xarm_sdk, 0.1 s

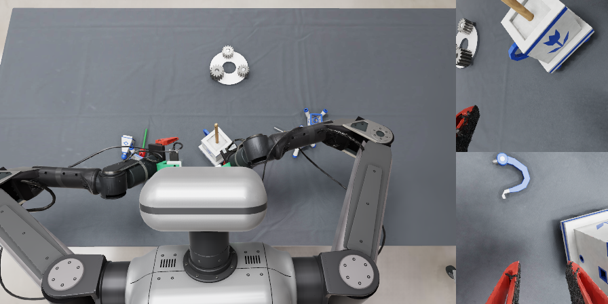R 310 -46 114, 8 31 -95, 87 44 21, 32. L 343 115 151, 48 -55 -69, -82 -1 -57, 92. Camera 30 -19 1142, 31 -2 -95, -3 -100 1
right.set_servo_cartesian([310.3, -46.2, 114.0, 167.4, -13.4, 120.0])
right.set_gripper_position(278)
left.set_servo_cartesian([343.1, 114.6, 151.0, -140.3, -27.1, -109.7])
left.set_gripper_position(796)

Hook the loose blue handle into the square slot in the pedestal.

right.set_servo_cartesian([305.1, -33.6, 106.0, 169.2, -13.3, 122.5])
left.set_servo_cartesian([340.5, 127.3, 155.2, -138.3, -20.7, -116.6])
left.set_gripper_position(800)
